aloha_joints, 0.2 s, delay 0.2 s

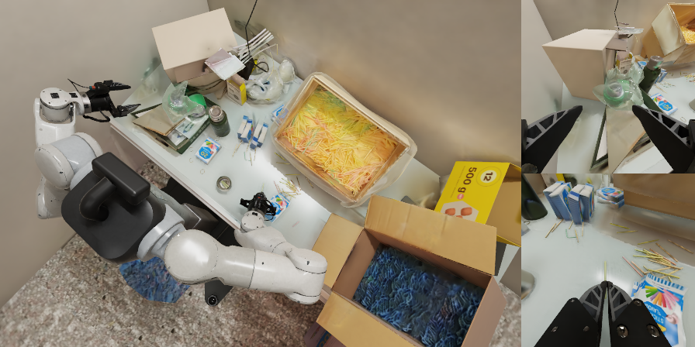R joints -17 -27 -59 -117 74 -21 -40, 270 -203 31, 61 27 -75, 40 -92 -1, 3. L joints 130 -76 -150 -122 -8 29 -71, 252 406 232, 75 -31 -58, -37 -93 0, 82. Camera 153 -295 1231, 16 12 -98, 60 -80 0
[2.275, -1.322, -2.614, -2.121, -0.137, 0.500, -1.244, 1.00, -0.292, -0.479, -1.026, -2.043, 1.294, -0.375, -0.697, 0.03]

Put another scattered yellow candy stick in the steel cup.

[2.275, -1.322, -2.614, -2.121, -0.137, 0.500, -1.244, 1.00, -0.289, -0.479, -1.025, -2.045, 1.290, -0.378, -0.701, 0.00]
